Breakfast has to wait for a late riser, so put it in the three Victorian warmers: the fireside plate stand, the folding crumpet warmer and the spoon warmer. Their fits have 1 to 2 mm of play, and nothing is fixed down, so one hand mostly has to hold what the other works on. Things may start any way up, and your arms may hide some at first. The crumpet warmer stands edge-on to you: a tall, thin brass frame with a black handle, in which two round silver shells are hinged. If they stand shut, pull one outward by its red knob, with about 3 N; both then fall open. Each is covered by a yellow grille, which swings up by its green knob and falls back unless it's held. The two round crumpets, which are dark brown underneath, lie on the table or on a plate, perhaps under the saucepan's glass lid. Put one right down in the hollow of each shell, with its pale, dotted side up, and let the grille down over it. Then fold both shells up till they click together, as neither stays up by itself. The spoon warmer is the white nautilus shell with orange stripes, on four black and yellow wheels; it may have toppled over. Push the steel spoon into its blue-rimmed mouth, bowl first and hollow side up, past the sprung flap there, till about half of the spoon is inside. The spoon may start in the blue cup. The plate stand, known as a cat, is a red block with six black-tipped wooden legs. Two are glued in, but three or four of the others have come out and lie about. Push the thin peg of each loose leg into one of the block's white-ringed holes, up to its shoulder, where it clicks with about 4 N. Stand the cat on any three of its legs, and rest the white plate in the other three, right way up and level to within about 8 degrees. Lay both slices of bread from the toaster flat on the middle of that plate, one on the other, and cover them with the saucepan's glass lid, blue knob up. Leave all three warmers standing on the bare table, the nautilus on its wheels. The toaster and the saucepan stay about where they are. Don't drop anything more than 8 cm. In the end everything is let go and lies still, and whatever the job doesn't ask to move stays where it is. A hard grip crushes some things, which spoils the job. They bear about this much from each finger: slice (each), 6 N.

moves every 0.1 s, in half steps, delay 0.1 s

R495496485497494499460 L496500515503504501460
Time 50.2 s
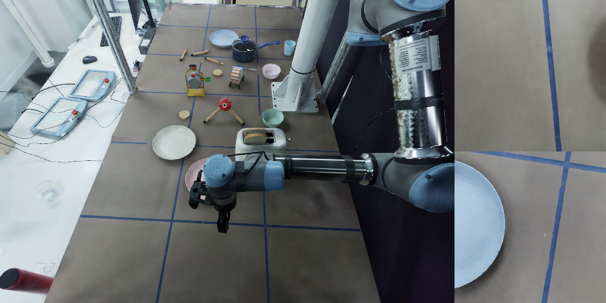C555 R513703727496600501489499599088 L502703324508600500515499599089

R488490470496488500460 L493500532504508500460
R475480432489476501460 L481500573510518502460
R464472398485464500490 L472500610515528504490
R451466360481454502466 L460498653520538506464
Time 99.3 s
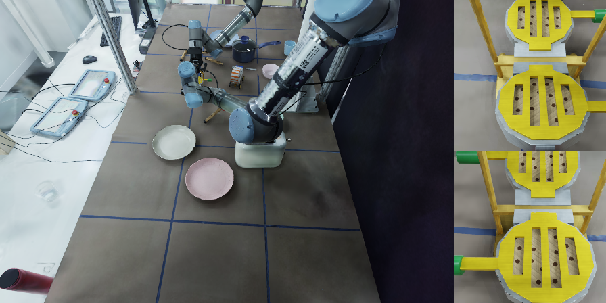C555 R455747562502579439400501498040 L455734511500590544600500502023

L497408541525500502490
L498414552525500502490
L497420561525500502490
L495430562522500501490
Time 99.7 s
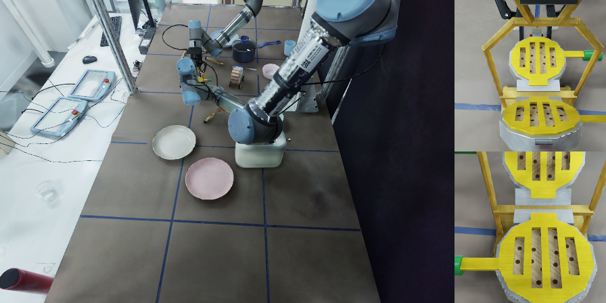C555 R455747562502579439400501498040 L455724516499585553600500502023

L496442559520500500490
L495462542513500500490
L497474528509500500490
L496484515
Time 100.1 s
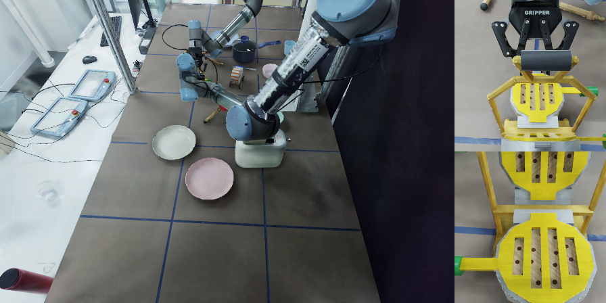C555 R455747562502579439400501498040 L455718523499580559600500502023

L496490506
L496494502
L496496500
L497496499
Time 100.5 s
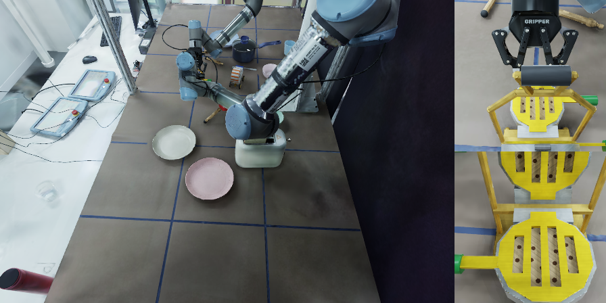C555 R455747562502579439400501498040 L455717524499580560600500502023

L497498499
hold
hold
hold
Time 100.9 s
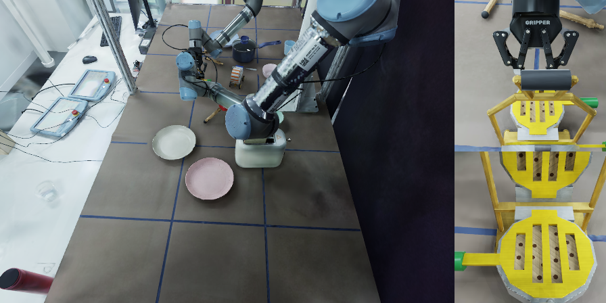C555 R454747562502579439400501498040 L455717524499580560600500502023

hold
R500502500500500500460 L500500500
R500502500500500500460
R500502500500500500460
hold
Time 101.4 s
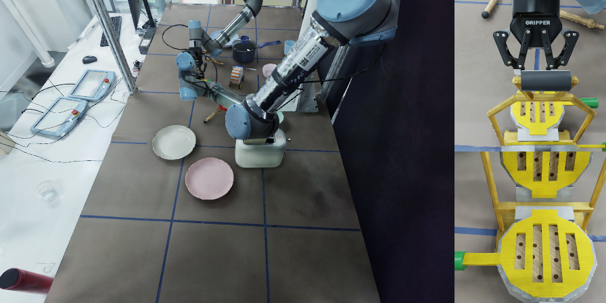C555 R454747562502579439400501498027 L455717524499580560600500502023

R502500499500500500473
R502500499500500500477
R501490502500500500477
R502478504500500500477
R502458504
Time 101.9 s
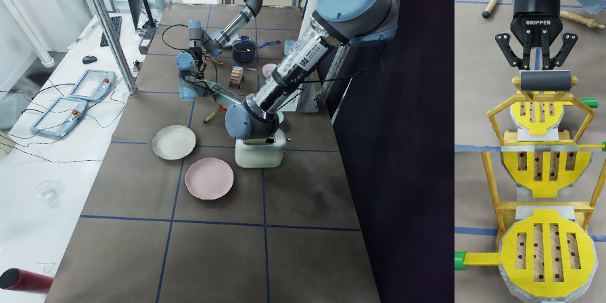C555 R454747562502579439400500498023 L455717524499580560600500502023

R501438506
R500422500
R500410496
R501404484
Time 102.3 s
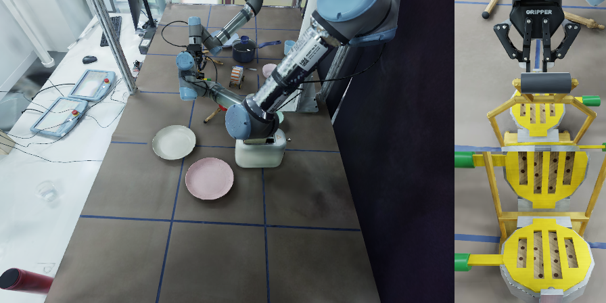C555 R455740562502579439400501498023 L455717524499580560600500502023

R502402475
R501404464
R501408455
R503414444
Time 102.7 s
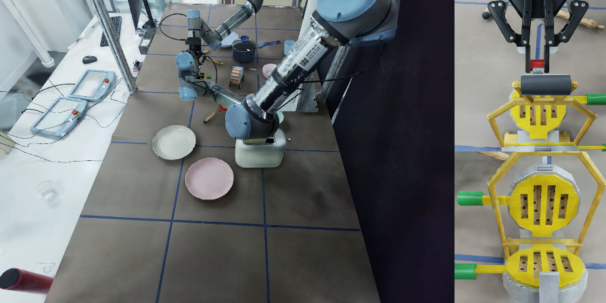C555 R454728559502579439400501498023 L455716524499580561600500502023

R503420435 L500502500
R503432430 L501498506
R503440430 L500496513
R502456437 L500492520
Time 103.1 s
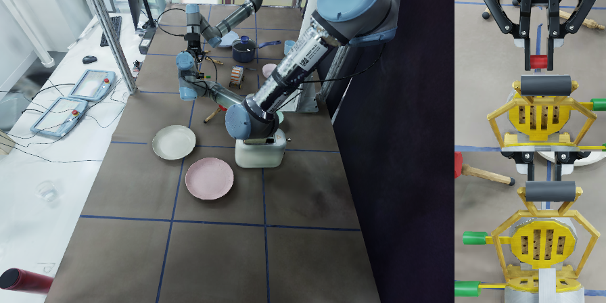C555 R455719552502579439400501498023 L455716524499580560600500502023

R503466444 L501490526502500499490
R503474454 L502492528
R502482462 L502492528
R502486471 L501494526
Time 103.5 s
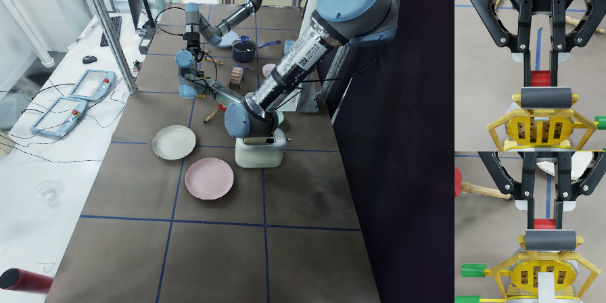C555 R455716546502579439400500498023 L454715527499579561600500502023

R502490475 L502494523
R503492479 L501496522
R502492481 L502496519
R502494486 L502498514
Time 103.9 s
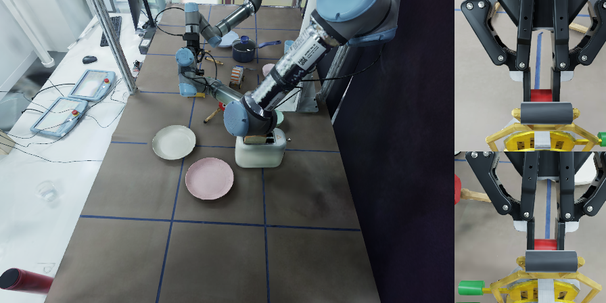C555 R455715543502579439400500498023 L454714529499579561600500502023

R501494488 L501500511
R503496492 L502500508
R502498495 L503502505
R502498495 L502502504
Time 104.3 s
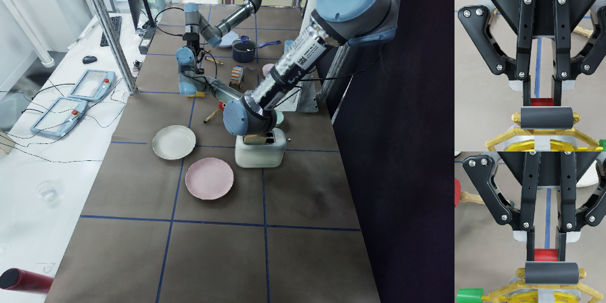C555 R455715542501579439400500498023 L454714530499579561600500502023

R502498495 L502502504
R502498495 L502502504
R503498497 L502500504
R503498497 L503500505
R503498497 L503500505
R503498497 L503500505
R503498497 L503500505
R503498497 L503500505
R503498497498500501527 L503500503502500499528
R503498497498500501527 L503500503502500499528
R503498497498500501527 L503500503502500499528
R503498497498498501527 L504498505503500501528
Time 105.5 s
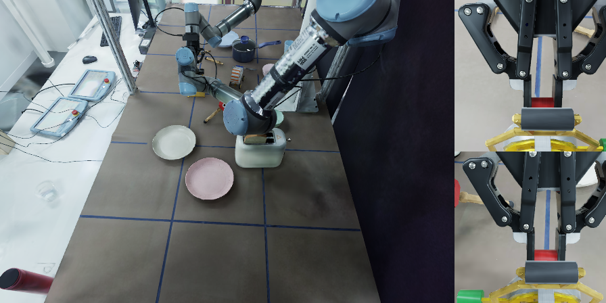C555 R455714542501579439400500498029 L454714530499579561600500502027

R499490512500500500520 L503492492500500500523
R498482525500500500506 L502486479500500500507
R498464547 L502470457
R493448571 L499456436
